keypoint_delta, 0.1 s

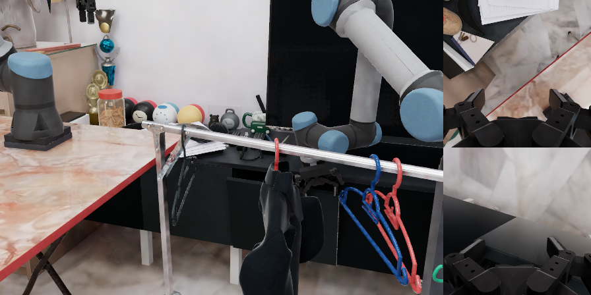R 328 698 1572, 27 95 15, -96 25 13, 85. L -455 152 1804, 0 100 0, 51 0 -86, 85. Camera 1213, 0 32 95, 100 0 0

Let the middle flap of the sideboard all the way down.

R494506482500495511510497511 L500500500
